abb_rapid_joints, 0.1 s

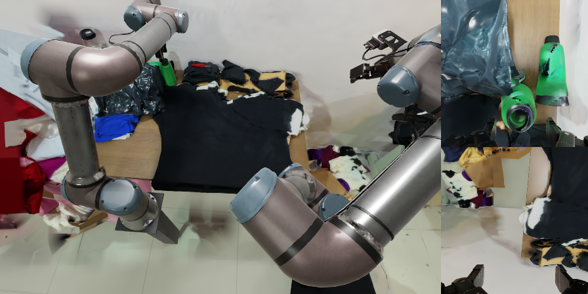R joints 45 -127 110 -94 -70 -42, 371 -405 428, 48 0 -88, -1 100 -1, 87. L joints 79 -61 74 -103 -89 80, 702 352 189, 0 0 -100, 100 0 0, 64. Camera -197 22 961, 48 2 -88, 7 -100 2
T_ROB_R: MoveAbsJ [44.8,-126.9,110.1,-93.7,-70.5,-41.6], vmax, fine, tool0;
T_ROB_R: g_MoveTo 87.4;
T_ROB_L: MoveAbsJ [78.8,-61.0,74.1,-103.4,-89.2,79.6], vmax, fine, tool0;
T_ROB_L: g_MoveTo 63.8;

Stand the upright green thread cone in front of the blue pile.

T_ROB_R: g_MoveTo 87.5;
T_ROB_L: MoveAbsJ [78.9,-60.4,75.3,-104.8,-89.2,79.6], vmax, fine, tool0;
T_ROB_L: g_MoveTo 63.9;
